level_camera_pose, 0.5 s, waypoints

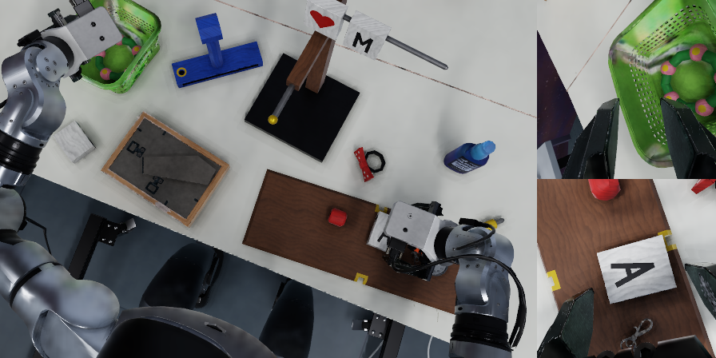R 201 795 66, -45 87 20, 38 -1 92, 74. L -273 703 364, 9 71 69, 42 60 -68, 29. Camera 833, 0 98 19, 100 0 0
R550699267455587520538499592074 L432676341509571569542560432029

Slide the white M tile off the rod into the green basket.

R542671282479574564535445575074 L432676341509571569542560432030
